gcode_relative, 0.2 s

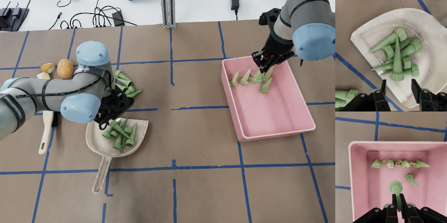R 614 -326 168, 0 0 -100, 10 -99 0, 10. L 485 215 85, -12 12 -99, -73 66 17, 48. Camera 177 -14 797, 42 3 -91, -2 -100 -5

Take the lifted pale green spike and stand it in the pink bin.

T1 G91 G1 X0.3 Y0.3 Z-31.0 A0.0 B0.0 C0.0 S0.0
T2 G91 G1 X-2.1 Y1.8 Z-15.9
